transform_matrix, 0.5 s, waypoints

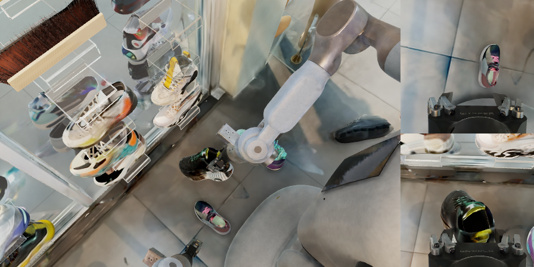R 396 -36 334, 37 10 -92, 9 -99 -7, 71. L 243 233 268, 1 -34 -94, 20 -92 33, 75. Camera 190 265 1355, 28 -31 -91, -75 -67 0
right matrix: 0.924 0.094 0.372 0.396 0.063 -0.993 0.096 -0.036 0.378 -0.066 -0.923 0.334; gripper: 0.071
left matrix: 0.979 0.202 0.013 0.243 0.194 -0.921 -0.339 0.233 -0.056 0.335 -0.941 0.268; gripper: 0.075

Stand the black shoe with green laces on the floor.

right matrix: 0.950 -0.178 0.255 0.377 -0.170 -0.984 -0.052 -0.062 0.260 0.006 -0.965 0.196; gripper: 0.030
left matrix: 0.980 0.201 0.013 0.243 0.193 -0.921 -0.338 0.233 -0.056 0.333 -0.941 0.268; gripper: 0.076
